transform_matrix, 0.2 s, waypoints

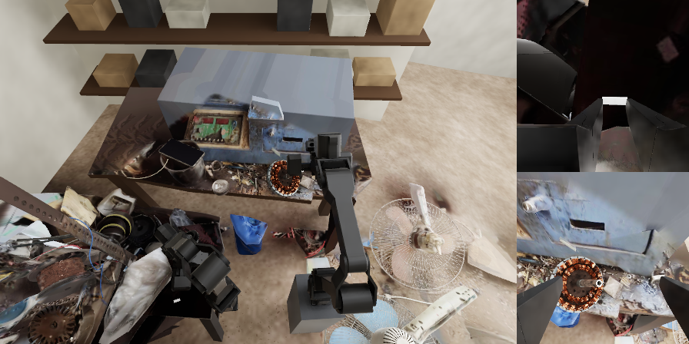R 348 -151 279, 77 0 -64, 0 -100 -1, 86. L 127 322 -36, -1 24 -97, -100 -5 0, 18. Camera -174 36 981, 57 -1 -82, -6 -100 -3
right matrix: 0.642 -0.002 0.767 0.348 -0.006 -1.000 0.002 -0.151 0.767 -0.006 -0.642 0.279; gripper: 0.086
left matrix: 0.052 -0.999 -0.012 0.127 -0.969 -0.054 0.243 0.322 -0.243 -0.001 -0.970 -0.036; gripper: 0.018

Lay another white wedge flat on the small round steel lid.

right matrix: 0.641 -0.001 0.767 0.348 -0.004 -1.000 0.002 -0.151 0.767 -0.005 -0.641 0.279
left matrix: 0.058 -0.998 -0.012 0.127 -0.968 -0.059 0.245 0.321 -0.246 -0.003 -0.969 -0.023; gripper: 0.013
